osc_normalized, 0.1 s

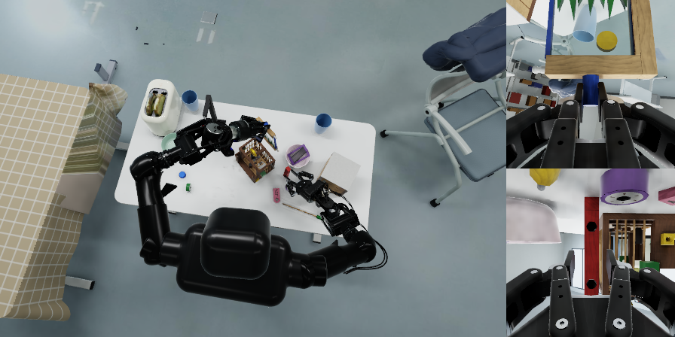R 398 -172 70, 61 70 -37, -75 66 0, 38. L 507 -40 335, 51 -65 -56, 69 70 -19, 16. Camera 10 -71 1444, 28 5 -96, 14 -99 -1

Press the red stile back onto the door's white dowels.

[0.009, 0.016, -0.003, 0.000, 0.000, 0.000, 0.12, 0.000, 0.000, 0.000, 0.000, 0.000, 0.000, 0.93]
